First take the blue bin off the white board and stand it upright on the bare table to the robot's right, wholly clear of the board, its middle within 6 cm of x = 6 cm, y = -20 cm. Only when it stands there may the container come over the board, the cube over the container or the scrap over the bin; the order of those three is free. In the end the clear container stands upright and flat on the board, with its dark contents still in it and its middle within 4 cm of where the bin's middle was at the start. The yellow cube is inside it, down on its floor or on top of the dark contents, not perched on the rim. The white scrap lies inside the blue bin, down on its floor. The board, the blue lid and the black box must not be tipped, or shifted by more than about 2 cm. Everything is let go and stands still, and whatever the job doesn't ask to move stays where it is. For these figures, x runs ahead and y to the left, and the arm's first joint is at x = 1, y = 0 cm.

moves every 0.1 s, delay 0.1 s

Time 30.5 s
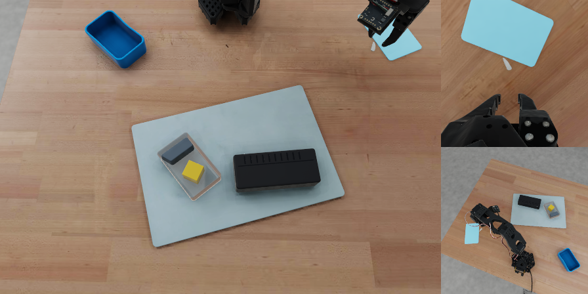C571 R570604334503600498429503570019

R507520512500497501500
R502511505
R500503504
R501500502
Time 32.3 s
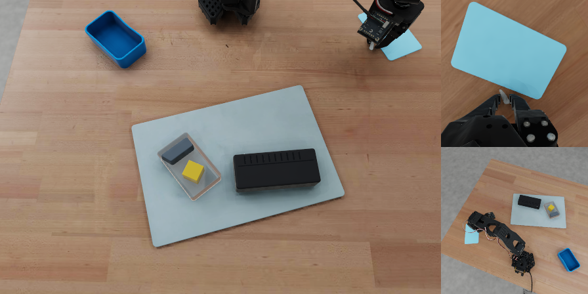C571 R573612337505600498427505568005

R497504501
R498503500
R497503501
R496494498500501501496
R495485497500502501496
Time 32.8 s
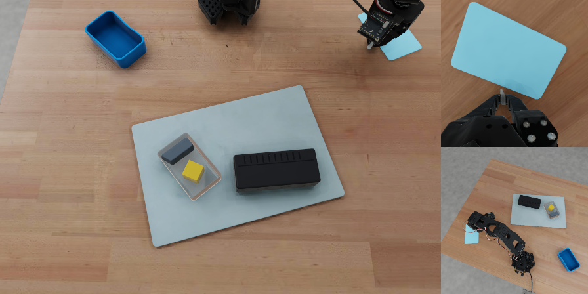C571 R573612337505600498427505568005

R496478497
R499476496500502498496
R500484496499502497496
R502491497499502497496
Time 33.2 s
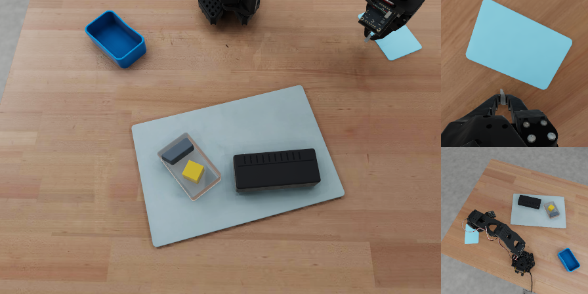C571 R571607337502600499427502568005

R501495497
R501496497
R501496497
R501496498
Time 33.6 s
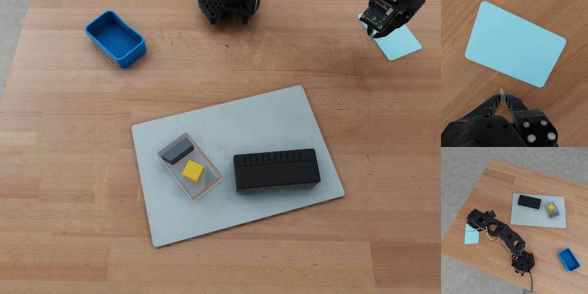C571 R571607337502600499428502569005

R501497498
R500498499
hold
hold
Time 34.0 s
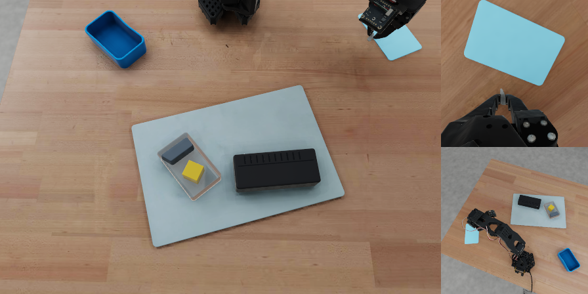C571 R571606336502600499428503569005

hold
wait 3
R497491494500502500496
R493483489500505500496
R483483475500513500496
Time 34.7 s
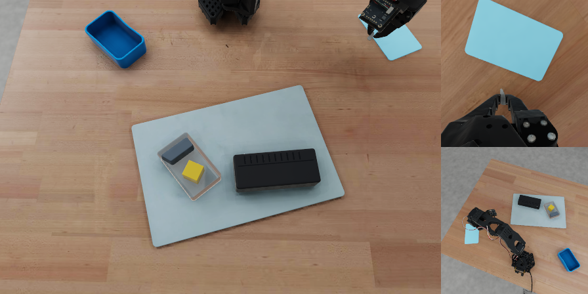C571 R569603334502600499431502572005

R474488464500519501496
R463495456500525501496
R458500455500527500496
R453502458500529499496
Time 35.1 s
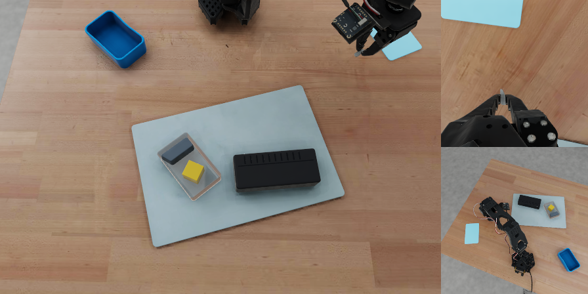C571 R555599317501600498459502591005

R450502463500529500496
R446501470500530500496
R443501474499531499496
R440501481499532499496
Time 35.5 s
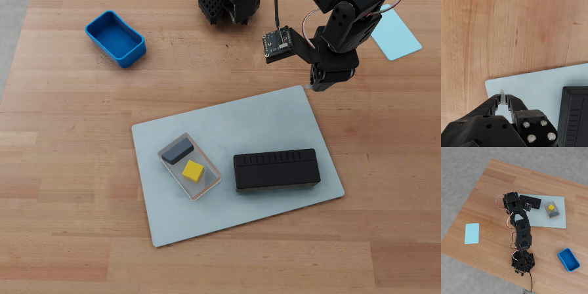C571 R532599304500600498503502600005

R438501486500532500496
R438501494500533500496
R438501500500533500496
R440502507500533500496
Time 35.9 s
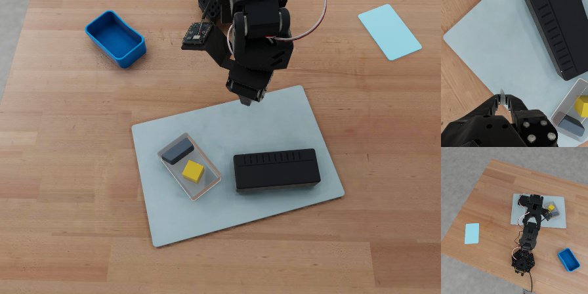C571 R506599301500600498550501586005

R441502512500533500496
R443501519500533500496
R446501524500533500496
R449502530500533500496
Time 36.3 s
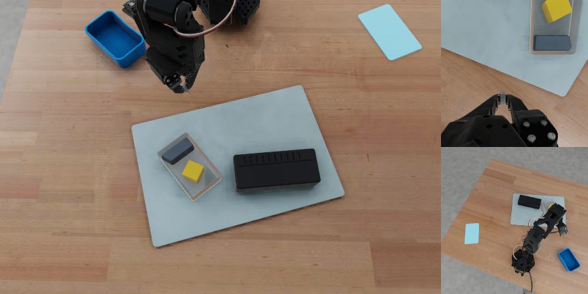C571 R482599309500600499586501552005

R452502535501533499496
R457502540501533499496
R460502544500533499496
R467505542500529499496
